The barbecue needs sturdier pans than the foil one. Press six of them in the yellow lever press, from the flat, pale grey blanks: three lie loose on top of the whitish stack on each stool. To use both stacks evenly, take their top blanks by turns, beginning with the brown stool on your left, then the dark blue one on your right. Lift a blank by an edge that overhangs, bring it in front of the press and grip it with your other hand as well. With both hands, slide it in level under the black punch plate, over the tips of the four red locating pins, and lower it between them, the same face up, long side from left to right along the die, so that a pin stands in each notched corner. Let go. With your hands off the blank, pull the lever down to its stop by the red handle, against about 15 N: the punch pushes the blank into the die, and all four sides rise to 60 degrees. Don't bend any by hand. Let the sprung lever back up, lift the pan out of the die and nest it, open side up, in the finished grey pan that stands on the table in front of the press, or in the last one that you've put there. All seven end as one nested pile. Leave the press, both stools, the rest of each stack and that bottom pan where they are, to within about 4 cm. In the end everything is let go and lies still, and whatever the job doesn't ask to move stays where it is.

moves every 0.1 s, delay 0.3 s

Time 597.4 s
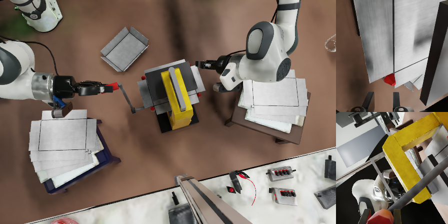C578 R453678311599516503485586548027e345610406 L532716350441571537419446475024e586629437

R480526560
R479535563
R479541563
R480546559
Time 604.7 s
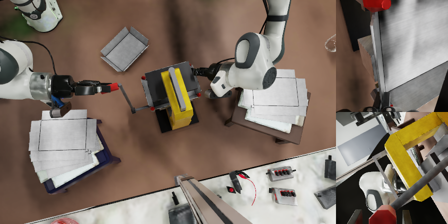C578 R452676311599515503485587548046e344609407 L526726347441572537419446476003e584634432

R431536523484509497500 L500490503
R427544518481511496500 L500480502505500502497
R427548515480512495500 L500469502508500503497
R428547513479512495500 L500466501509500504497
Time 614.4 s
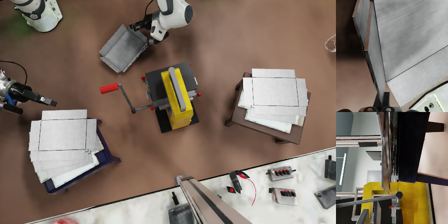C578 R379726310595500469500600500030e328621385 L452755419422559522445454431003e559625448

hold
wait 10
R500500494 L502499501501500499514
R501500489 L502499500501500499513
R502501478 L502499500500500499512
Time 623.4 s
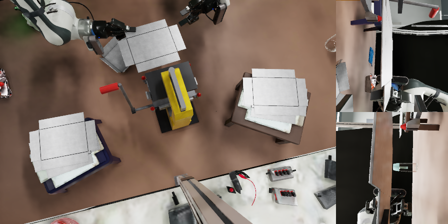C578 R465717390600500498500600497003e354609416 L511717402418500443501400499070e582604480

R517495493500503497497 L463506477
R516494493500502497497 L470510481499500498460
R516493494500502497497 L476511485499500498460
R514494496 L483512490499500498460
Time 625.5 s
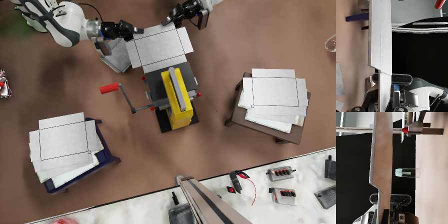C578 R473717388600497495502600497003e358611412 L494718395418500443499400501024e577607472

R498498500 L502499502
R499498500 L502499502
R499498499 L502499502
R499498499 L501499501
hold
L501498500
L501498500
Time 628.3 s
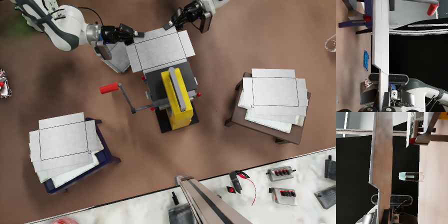C578 R474714380600495495504600495003e358612410 L497714387418497442501400504003e578607470

R521521437502500502497 L520522437
R518522445502500502497 L518524445
R516523452502500502497 L516524452
R513522463502500502497 L512523463
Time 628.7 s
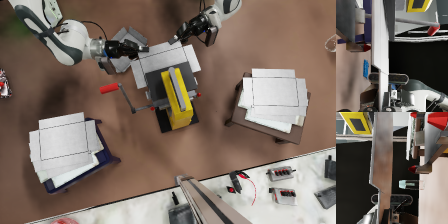C578 R480714362600495496505600495003e360616402 L502714370418497442500400504003e581610462

R510520471502500503497 L510521471
R508517480502500503497 L507519480
R506515486502500503497 L505516486
R505514490502500502497 L504515490
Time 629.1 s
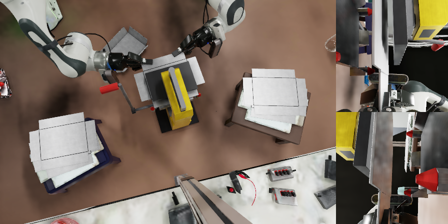C578 R483716351600495496505600495003e363621395 L506716358418498442500400504003e582614455

R504513493 L503514492
R504513493 L503514493
R503512494 L502513494
R502510495 L501512495
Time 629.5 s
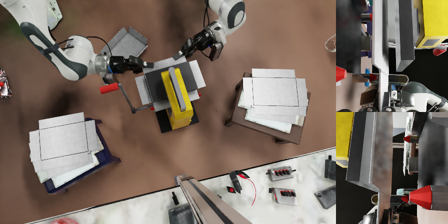C578 R484717348600495496504600496003e363623394 L507717356419498442501400503003e582616453

R501507497 L500509497
R500504499 L499505499
L499501501
R500498502 L499499502
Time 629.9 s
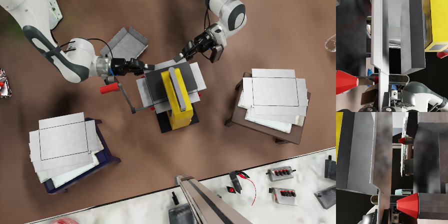C578 R485720347600496496503600497003e364624392 L507719354419499442500400502003e583617451

R500498502 L499498502
R500497502 L499498502
R500497502 L499498502
R500497502 L499498502
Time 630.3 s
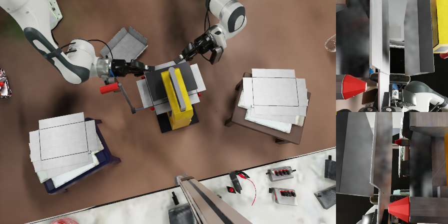C578 R485721346600497496503600497003e365625391 L507721353418499442500400501003e583618449

R500497502 L499498502
R500497502 L499498502
R500497502 L499498502
R500497502 L499498502
R500497502 L499498502
R500498502 L499498502
R500499503 L499499502
R500499503 L499500503
R500500503 L499500503
R500500502 L499500502
hold
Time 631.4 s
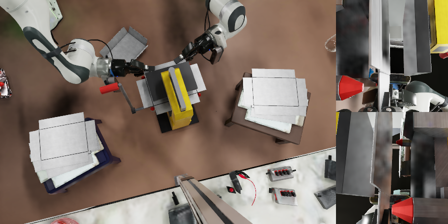C578 R485721346600497496503600497003e364625392 L508720353418499442500400502003e583617450

hold
hold
hold
R501503500 L500503499
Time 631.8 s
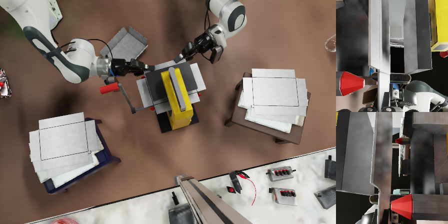C578 R485721347600497496502600497003e364625392 L507721354418500443499400501003e583617450

R501506500 L501506499
R501511500 L501510499
R501514500 L501514499
R501517499 L501516498
R502517498 L501517497
R502517497 L501517496
R502517496 L502516495
R502517495 L502516494
R502516495 L502515494
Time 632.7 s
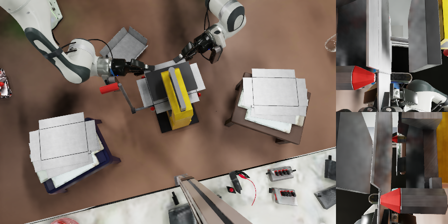C578 R485723348600498496502600499003e365625391 L507723355418501443499400500003e583618449

R502514495 L502514494
R502513495 L501513495
R502511496 L501511495
R502510496 L501510496
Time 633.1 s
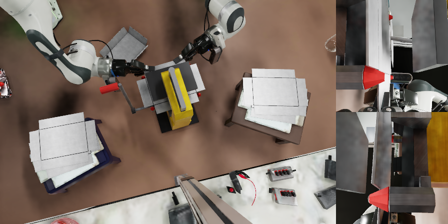C578 R485725348600499496501600498003e365626390 L507725355418501443499400501003e583619448

R502510496 L501510496
R502509496 L501509496
R501508497 L501508496
R501506497 L500506497
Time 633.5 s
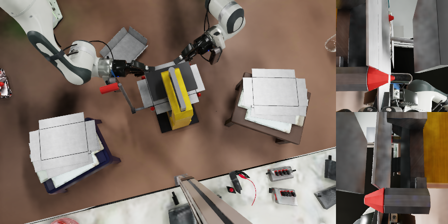C578 R485726347600498496502600498003e366627389 L507726355418501443498400501003e583620447

R500505498 L500505497
R500505498 L500505497
R500505498 L500505497
R500505498 L500505497
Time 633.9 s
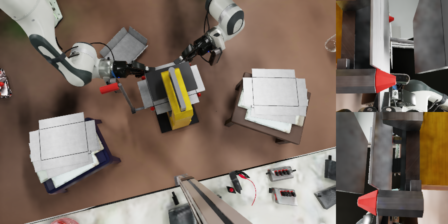C578 R485727347600496496504600497003e366628388 L508726355418499442500400502003e583621445

R500505498500500502538 L500501497501500499539
R500504498500500502538 L500497497501500499539
R500504498500500502536 L500497497501500499536
R499504499500500502527 L501496497501500499527
R495502503500500502519 L501497501501499499519
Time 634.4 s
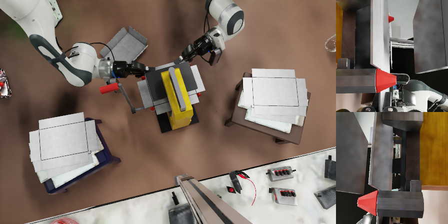C578 R485727347600496496504600497005e366629388 L508727355418498442500400502006e583621445

R492500506500500502510 L501497505501499499510
R482498513 L501496515
R472497519 L501496525501499498500
R459486519504500502510 L506490530502502494500
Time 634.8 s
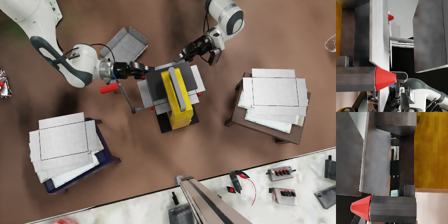C578 R485728346600496495504600497041e367629387 L507726355418498443500400502042e583621445

R448473516508499502510 L512483533504504491500
R440453504515499504507 L521474526507509484500
R435438495521499506500 L529468521511513478500
R433427488525499508500 L537462511514516474500
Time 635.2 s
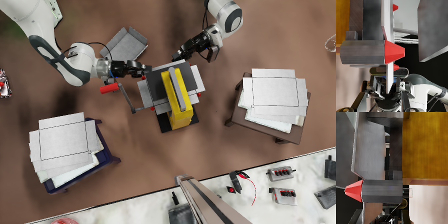C578 R482730348600498495502600498044e366629388 L505728360417500444500400501042e583621446

R432423485528499510500 L543459504515517471500
R435423484528499510500 L544463493517517471481
R439426484528500510500 L542470484519517472481
R452430479523500509500 L538481473522516474485
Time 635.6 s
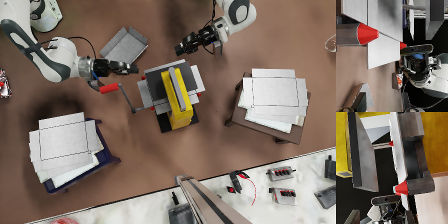C578 R468719345600502498498599514051e356618396 L508725367411519459482402495042e583612458

R464433474519501508500 L535492465524515475494
R483438466513501506500 L531498459526516477500
R497441459509501504500 L528503454528516479500
R506457456506501502500 L526506453527515481500
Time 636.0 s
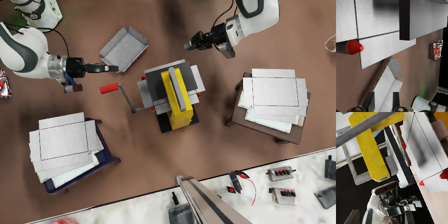C578 R451694335599512502488591539051e344607413 L520715367416553490449415486024e585608467

R510472454505501502500 L524507452525513482500
R510494457504500502500 L518506459519510486500
R510510460504500501500 L513504465514507489500
R508516468504500501500 L508501475509503493500
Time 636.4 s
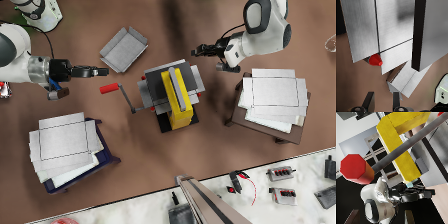C578 R449675323599514502486588545051e341606416 L528715359430569521428434479024e586615453

R506515476504500501500 L505497482505501495500
R504509485503500501500 L503494487502499496500
R501502492 L503493491501499497500
R499499496 L503492493501498497500
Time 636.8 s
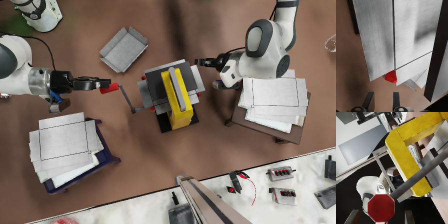C578 R452676313599515503485588546051e344609408 L531718352439570537421444477024e586627439

R498498499 L504493494501498497500
R498498500 L504494495
R498499500 L502497497
R498499500
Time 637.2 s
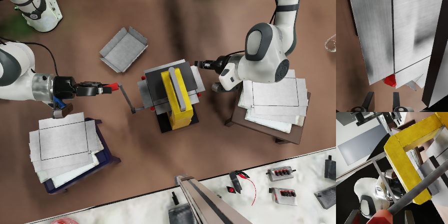C578 R453678310599515503485588546051e345610405 L532717351440571538420445476024e586629437

R498499500
hold
R500499502
R501499502
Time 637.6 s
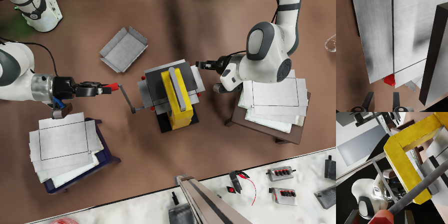C578 R453678310599516503485587547051e345610405 L532716349441572537419447475024e586629437

R501499502
hold
hold
hold
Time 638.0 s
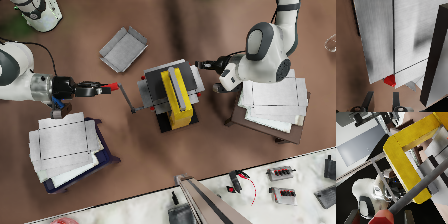C578 R453678310599516503485586548051e345610404 L532716350441572538419447475024e586629437

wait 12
R499500501500500500460
R499500501500500500460
R500500501500500500460
R500500501500500500461
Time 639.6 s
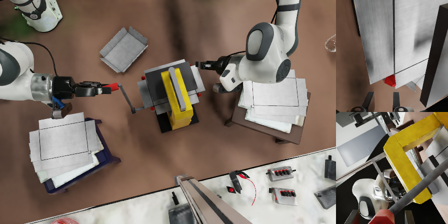C578 R453678310599516503485586548051e345610405 L532716350441572538419447475024e586629437

R500500501500500500470
R500500500500500500474
R498501505500500500474
R497502510500500500475
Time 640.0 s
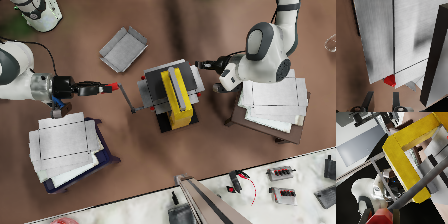C578 R452678310599516503485586548025e344610405 L532716350441572538419447475024e586629437

R493507524
R489511537
R485519550
R482526560
R481534563
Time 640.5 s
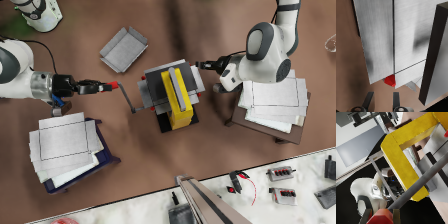C578 R452678313599516503484586549025e344609407 L532716350441572538419447475024e586629437

R481541564
R482547560
R483550556
R486552547
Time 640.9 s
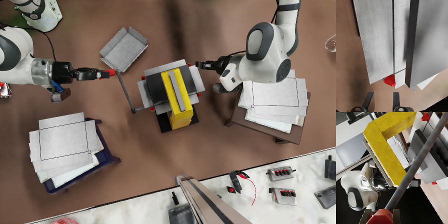C578 R447684327599517503484585549025e341606415 L532716350441572538419447475024e586629437

R488552541
R487560541
R487569543
R488573539
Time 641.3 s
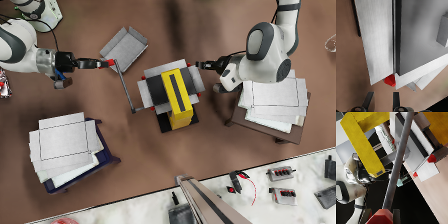C578 R444694339599516502485586549025e340605421 L532716349441572537419447475024e586629437

R489576535
R491576530
R492575525
R494572520
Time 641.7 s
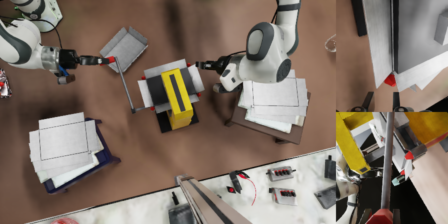C578 R441705348599514501487587547025e341606418 L532716349441572537419447475024e586629437

R495570515
R496568511
R497566508
R498562505
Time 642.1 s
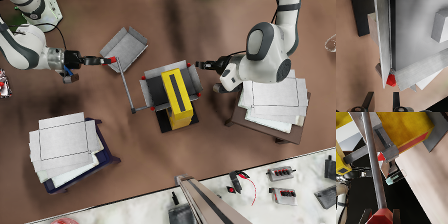C578 R439716353599514502487587548025e343608411 L532716350441572538419447475024e586629437

R499558502
R499550500
R500546499
R499547499499500504490
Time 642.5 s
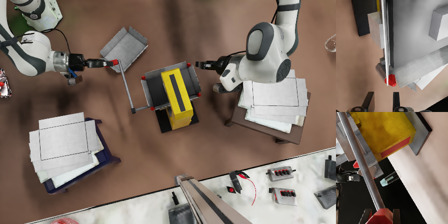C578 R439729355599514503486586549025e346612402 L532716350441572538419447475024e586629437

R499547500500500505490
R499547500500500505490
R499547499501500505490
R499547499501500505490
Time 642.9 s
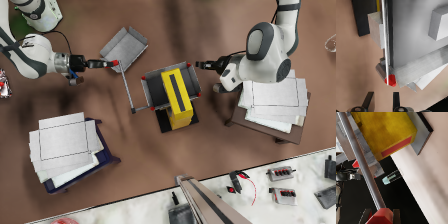C578 R439729355599511503489587547025e346614399 L532716350441572537419447475024e586629437

R499547500501500505490
R499547500501500505490
R499547499501500506490
R499540500501500506490
R499533500501500506490
R500514499501500506490
R500495498501500506490
R501471493501501506490
R503447488500501505490
R506428479499500503490
R508419471498501502490
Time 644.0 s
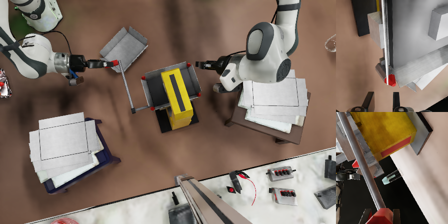C578 R439729355599512503488587548025e346613401 L532716350441572537419447475024e586629437

R511420461498501502490
R513426455
R515435448
R516443445
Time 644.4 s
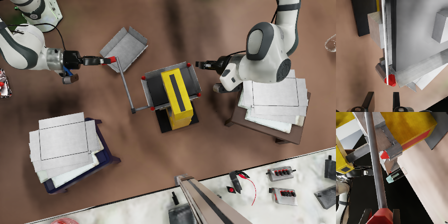C578 R440714352599514504486586549025e342607412 L532716350441572537419447475024e586629437

R518450439
R520455433
R520462432 L498503499
R520468432 L496506498
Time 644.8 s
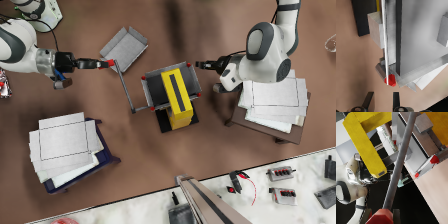C578 R444691337599516501485586548025e340605420 L532716350441572537419447475024e586629437

R517477443500498498490 L491514497
R514484454500498498490 L486521495
R509490469500498498521 L484527494
R506493480500498498521 L483530493
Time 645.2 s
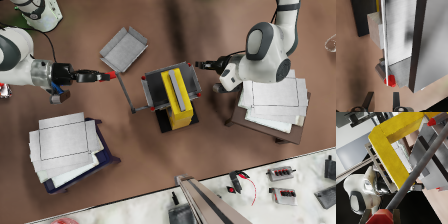C578 R449682322598518501484586548025e342607414 L532716350441572537419447475024e586629437

R504495487500498498521 L486527493
R503498491500498498513 L489521493
R503500492500498498505 L492514493500501500490
R503500493 L495508493499501500490
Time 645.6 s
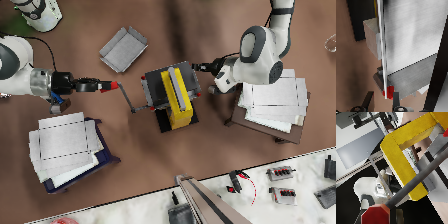C578 R452678313599517501484586548032e343609408 L529721349441572537419447475024e585631435

R503500494 L496505493499501500493
R502501495 L496504493
R502501497 L496504494
R502500499 L496504494
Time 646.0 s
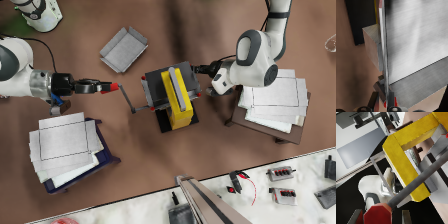C578 R452677312599517501485587548045e344609407 L527725349441571537419446475014e584632434

R502499501 L497504494
R501499502 L498504495
R500499502 L500504496
R499499502 L500502497
